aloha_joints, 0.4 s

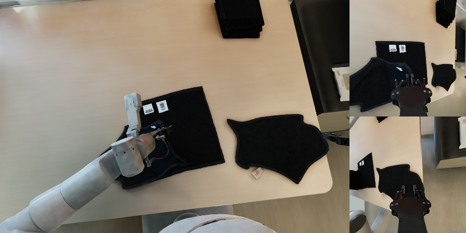R joints -66 70 41 -84 76 39 40, 297 -499 99, 45 42 -79, 1 -88 -47, 32. L joints -32 48 57 -125 -124 15 68, 365 81 136, 41 -31 -86, 11 -92 38, 9. Camera 170 56 1032, 26 -3 -97, -10 -100 0
[-0.561, 0.839, 0.993, -2.185, -2.157, 0.260, 1.189, 0.13, -1.161, 1.220, 0.722, -1.459, 1.323, 0.688, 0.697, 0.46]

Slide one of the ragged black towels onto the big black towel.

[-0.653, 0.685, 1.093, -2.079, -2.140, 0.198, 1.199, 0.00, -1.161, 1.220, 0.722, -1.459, 1.323, 0.688, 0.697, 0.46]
